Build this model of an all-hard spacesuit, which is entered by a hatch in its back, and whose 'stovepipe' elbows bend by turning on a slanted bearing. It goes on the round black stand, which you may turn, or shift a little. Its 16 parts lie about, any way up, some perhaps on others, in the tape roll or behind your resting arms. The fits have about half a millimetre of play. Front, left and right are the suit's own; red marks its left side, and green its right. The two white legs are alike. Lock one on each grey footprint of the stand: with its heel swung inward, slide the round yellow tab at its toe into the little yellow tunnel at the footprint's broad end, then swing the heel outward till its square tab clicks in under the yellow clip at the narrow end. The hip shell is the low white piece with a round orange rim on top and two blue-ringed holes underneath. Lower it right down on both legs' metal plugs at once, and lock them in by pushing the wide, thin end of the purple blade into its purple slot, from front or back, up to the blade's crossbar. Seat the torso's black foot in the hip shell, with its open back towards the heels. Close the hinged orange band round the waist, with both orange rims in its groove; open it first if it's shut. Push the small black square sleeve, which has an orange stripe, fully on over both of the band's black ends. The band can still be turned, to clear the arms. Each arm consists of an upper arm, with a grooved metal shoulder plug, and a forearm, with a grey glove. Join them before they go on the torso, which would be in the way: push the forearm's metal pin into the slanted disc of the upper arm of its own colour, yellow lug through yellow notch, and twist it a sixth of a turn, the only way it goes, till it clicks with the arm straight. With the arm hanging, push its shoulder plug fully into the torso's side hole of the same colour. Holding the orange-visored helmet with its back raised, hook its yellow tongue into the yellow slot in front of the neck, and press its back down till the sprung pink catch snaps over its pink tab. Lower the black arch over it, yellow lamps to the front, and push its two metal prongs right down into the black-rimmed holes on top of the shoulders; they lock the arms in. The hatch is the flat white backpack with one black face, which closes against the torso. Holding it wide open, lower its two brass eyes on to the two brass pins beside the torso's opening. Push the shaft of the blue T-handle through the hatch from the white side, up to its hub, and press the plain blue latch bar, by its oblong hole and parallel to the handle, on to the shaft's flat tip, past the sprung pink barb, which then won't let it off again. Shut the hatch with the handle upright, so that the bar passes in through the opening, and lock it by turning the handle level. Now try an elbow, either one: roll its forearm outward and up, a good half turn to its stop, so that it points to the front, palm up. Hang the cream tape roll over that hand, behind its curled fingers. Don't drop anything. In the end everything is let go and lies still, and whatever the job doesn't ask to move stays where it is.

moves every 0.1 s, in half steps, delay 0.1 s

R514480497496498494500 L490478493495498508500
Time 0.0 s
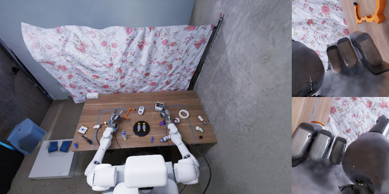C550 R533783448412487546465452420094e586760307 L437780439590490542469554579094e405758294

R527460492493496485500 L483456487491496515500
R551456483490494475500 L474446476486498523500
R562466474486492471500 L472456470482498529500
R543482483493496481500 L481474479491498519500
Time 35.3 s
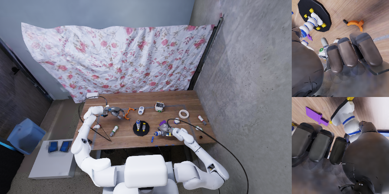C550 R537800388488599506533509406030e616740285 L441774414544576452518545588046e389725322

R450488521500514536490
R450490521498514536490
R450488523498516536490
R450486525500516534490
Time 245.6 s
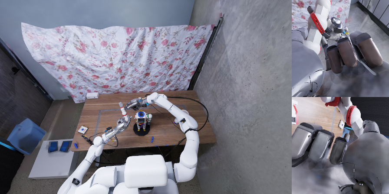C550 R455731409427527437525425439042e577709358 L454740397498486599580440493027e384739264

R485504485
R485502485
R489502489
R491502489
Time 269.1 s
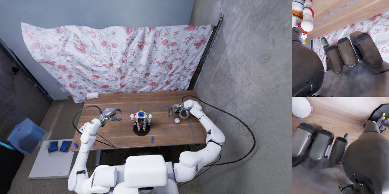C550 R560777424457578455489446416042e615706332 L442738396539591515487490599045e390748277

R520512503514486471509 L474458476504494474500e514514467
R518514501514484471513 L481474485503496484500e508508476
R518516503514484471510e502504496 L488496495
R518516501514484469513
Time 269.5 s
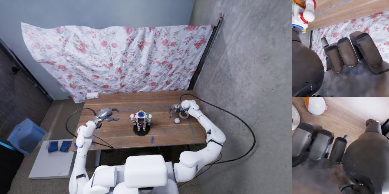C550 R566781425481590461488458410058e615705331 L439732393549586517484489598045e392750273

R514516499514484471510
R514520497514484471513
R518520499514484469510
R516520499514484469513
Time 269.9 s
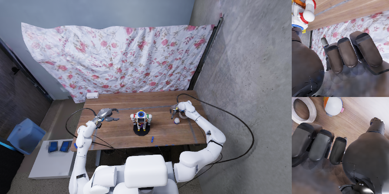C550 R571785426507595471490471405074e615706331 L439732393549586517484489598045e392750273

R514520499514484471510
R516520497512484471505
R516522495512484469500
R515524493512484469500
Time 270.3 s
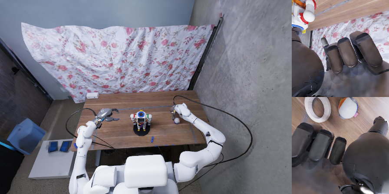C550 R576788428532593484495484401083e616707330 L439733393549586517484489598045e392750273

R513526491512484471500
R515528493512484471500
R517530491510486471500
R517536491510486469500
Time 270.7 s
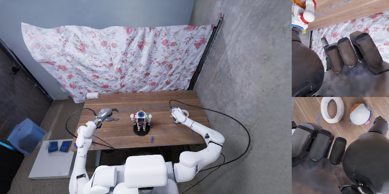C550 R580791428554584498504495400083e615710329 L439733393549586517484490598045e392750273

R517542493510484469500e494534494
R507534488503490484500e497526492
R507534486498496494500
R514524499502498494500
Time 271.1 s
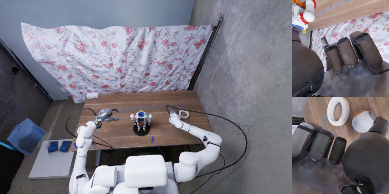C550 R582797428565575507511500401083e614714329 L439733393549586517484490598045e392750273

R516524499502498494500
R512524497500498494500
R510520499500498496500
R508518499502498496500
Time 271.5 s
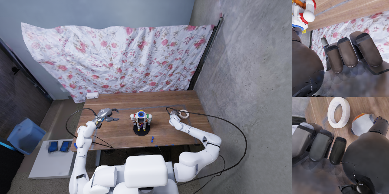C550 R585800428568573509513501401083e614716328 L439733393549586517484490598045e392750273

R510516499
R508518497500498496500
R508514499
R504510498
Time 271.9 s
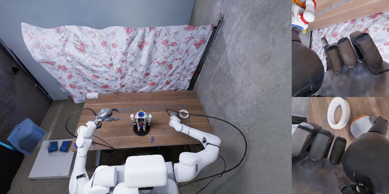C550 R586803428570571511514502401083e614717328 L439733393549586517484490598045e392750273

R502504500
hold
hold
R510514501
R516526503498498502500
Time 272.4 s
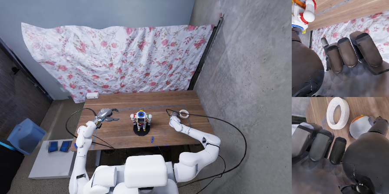C550 R587804429570571512514502401083e614717328 L439733393549586517484490598045e392750273

R518530499
R516524499
R512520499
R508518499
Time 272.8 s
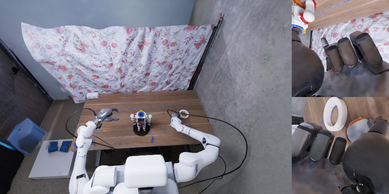C550 R590809429569571511515501401083e614718327 L439733393549586517484490598045e392750273

R508516499
R508514499
R508514499
R500510500500500500486
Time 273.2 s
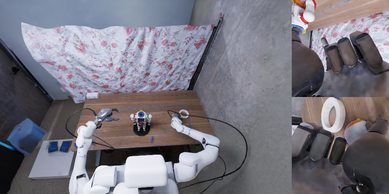C550 R591811429569571511515501401083e613719327 L439733393549586517484490598045e392750273

R494508500500500500486
R494504500500500500484
R500502498500500500491
R502502498500500500460
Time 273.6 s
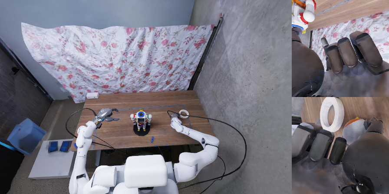C550 R590812429569571512515501401067e613720328 L439733393549586517484490598045e392750273

R502502498500500500460
R502502498498500500460
hold
hold
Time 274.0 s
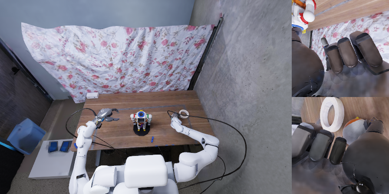C550 R590812429569571512515501401067e613720327 L439733393549586517484490598045e392750273

hold
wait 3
R494472498
R488444497500496500490
R468414506502486500490
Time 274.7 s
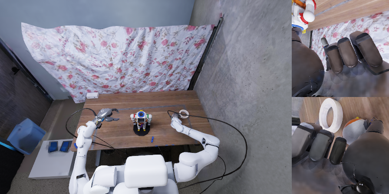C550 R590809427569571510516498401067e614717327 L439733393549586517484490598045e392750273

R453396509502482500490
R439392506500478502490
R431392505500474502490
R428394503500470502490
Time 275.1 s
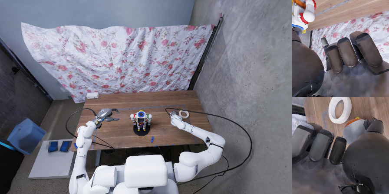C550 R580792425567572517530495405067e618709325 L439733393549586517484490598045e392750273

R426398501500470504490
R424400501500470504490
R422400501500470502490
R420402499500470502490
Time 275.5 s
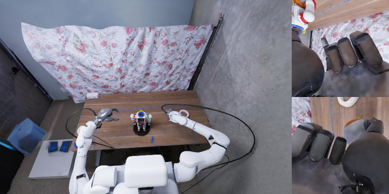C550 R565776422561575527550491414067e619702326 L439733393549586517484490598045e392750273

R418404498502472504490
R416406496502470506490e491486519
R414410492500470504490e486488525
R412416492500470506490
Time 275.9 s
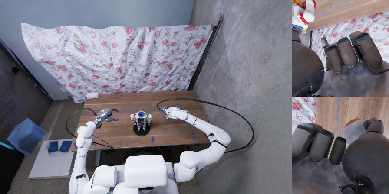C550 R549761418552578535567489426067e617698330 L439733393549586517484490598045e392750273

R410420492500468506490
R410420492502468506490
R406424490502468506490
R416438490500470506490
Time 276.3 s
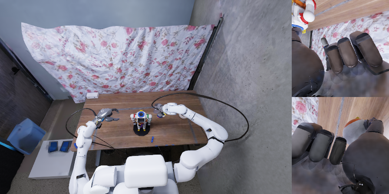C550 R531748414539581543582490444067e613694336 L439733393549586517484490598045e392750273

R428448491500474506490
R436454494502478506490
R432458491502476506490e470498532
R431462489500474506490e466500534
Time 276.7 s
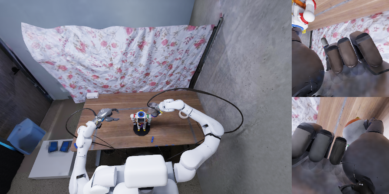C550 R518740411528583547591492460067e608692342 L439733393549586517484490598045e392750273

R435468490500476506490
R435470490500476506490
R431470487499474508490
R439474490500478506490
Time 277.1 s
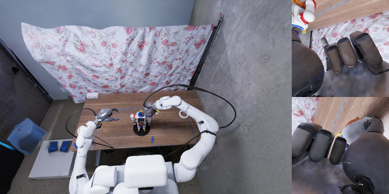C550 R505736407516586549597495477067e602692348 L439733393549586517484490598045e392750273

R446484496502480506490
R450488499502480506490
R456492497500482504490
R462492499500486504490
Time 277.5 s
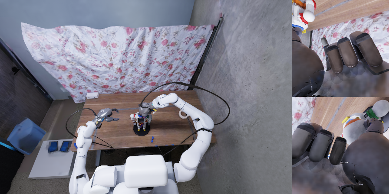C550 R495735406506586550600498491067e596692352 L439733393549586517484490598045e392750273

R476492502502492504490
R483498509
R485504511502496502490
R485506509
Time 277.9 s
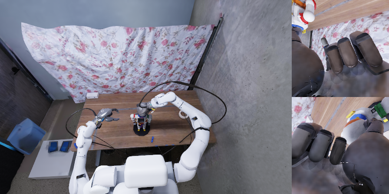C550 R492736407503586551600499496067e593692354 L439733393549586517484490598045e392750273

R487506509500496502490
R487504511
R487504511500496502490
R487504509
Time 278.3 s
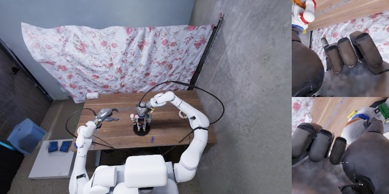C550 R490737408501587550600500499067e591693355 L439733393549586517484490598045e392750273

R492500505
R494496502
R496494502
R496494502
R496494502
R496494502
R496496502
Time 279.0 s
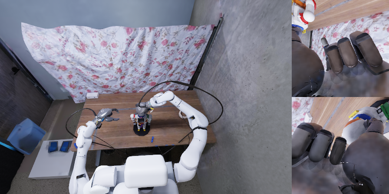C550 R490738409500587550600500499067e590693356 L439733393549586517484490598045e392750273

hold
hold
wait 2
R500504502
R500508506502500500490
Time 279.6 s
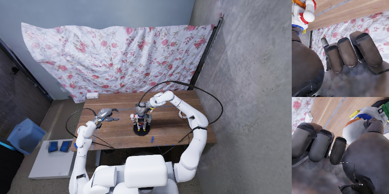C550 R489738409500586551600500499067e590694356 L439733393549586517484490598045e392750273

R500510506504500502490
R498510506
R500508504
R502506506
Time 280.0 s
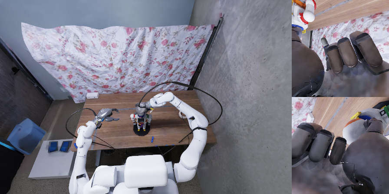C550 R489739411499585552600502499067e590695356 L439733393549586517484490598045e392750273

R502504506e504490498
R502504506e506488498
R505504508
R505504508
